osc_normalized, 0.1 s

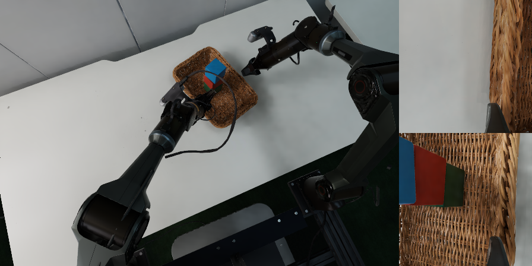R 440 -295 103, 23 48 -85, 26 -87 -42, 43. L 374 -77 102, 29 -36 -88, 25 -86 44, 44. Camera 146 20 768, 22 -9 -97, -39 -92 0

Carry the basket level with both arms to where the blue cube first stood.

[0.001, 0.001, -0.004, 0.000, 0.000, 0.000, 0.11, 0.004, -0.003, -0.001, 0.000, 0.000, 0.000, 0.10]
